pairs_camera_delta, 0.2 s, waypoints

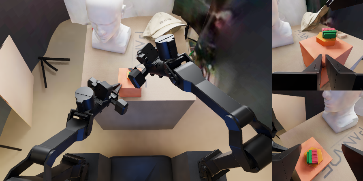R 4 -105 710, -63 -21 75, 63 -70 34, 74. L -70 -18 751, 59 -56 59, 79 56 -26, 6. Camera 785, -1 -41 -91

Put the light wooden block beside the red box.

R: position x=+3 y=-4 z=-3 rotation rx=-0.3 ry=+0.1 rz=+0.4 grip=-1 | L: position x=+0 y=+3 z=+4 rotation rx=-1.0 ry=-0.8 rz=+0.1 grip=+1
